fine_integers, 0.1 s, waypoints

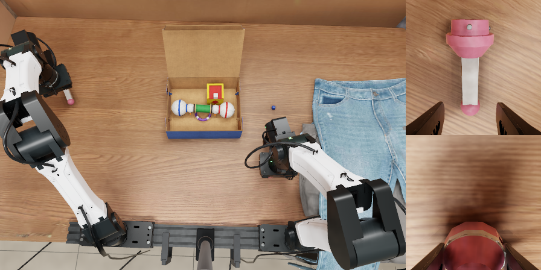R 197 -196 18, 1 2 -100, 2 -100 -2, 40. L 435 471 66, 18 9 -98, 45 -89 0, 40. Camera -8 6 910, 33 1 -94, 3 -100 0
19688,-19560,1792,-31252,-254,-182,4046,43452,47074,6636,-30006,-7178,-2978,3988

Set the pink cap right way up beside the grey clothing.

19254,-19890,1333,-31284,-103,156,3476,43377,47049,6605,-30015,-7181,-2981,3896
